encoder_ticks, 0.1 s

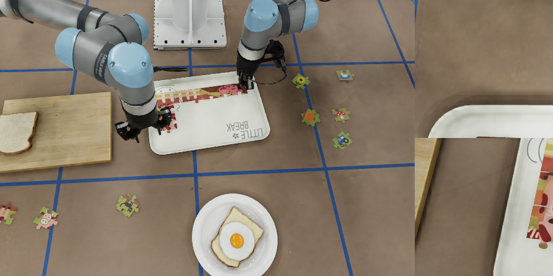R joints 38 -48 90 -96 113 -138, 507 -139 98, -1 -2 -100, -32 95 -2, 60. L joints -20 -114 -104 -96 -103 -174, 303 163 17, 0 0 -100, 99 11 0, 0. Camera 852 -40 828, -41 8 -91, 8 100 5
2477,1503,3066,959,3338,481,60,1817,750,865,957,871,73,0

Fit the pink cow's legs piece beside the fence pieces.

2555,1477,2980,1040,3382,238,60,1816,751,866,958,870,74,0
